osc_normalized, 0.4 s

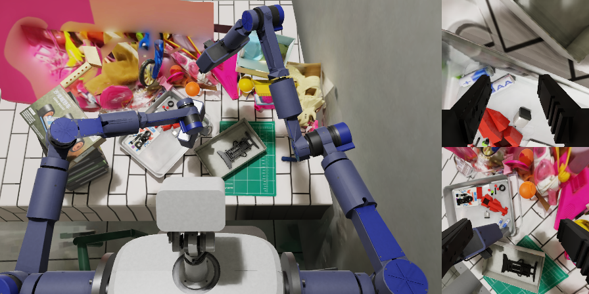R 662 -14 308, 10 37 -92, 66 -72 -22, 66. L 513 47 66, 2 -4 -100, -95 31 -3, 35. Camera 78 -44 1317, 29 0 -96, 0 -100 0

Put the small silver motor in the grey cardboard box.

[0.000, 0.000, 0.000, 0.000, 0.000, 0.000, -0.61, 0.058, 0.292, -0.004, 0.038, 0.025, -0.445, 0.17]
